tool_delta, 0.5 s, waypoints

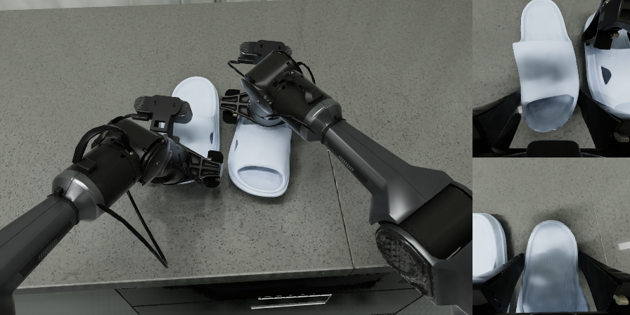R 52 606 454, 1 91 42, 99 3 -10, 91. L -87 604 354, 14 88 46, 98 -6 -19, 96. Camera 636, 0 85 52, 100 0 0

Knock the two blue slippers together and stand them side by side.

R520500501498512495484 L510498499502506504484
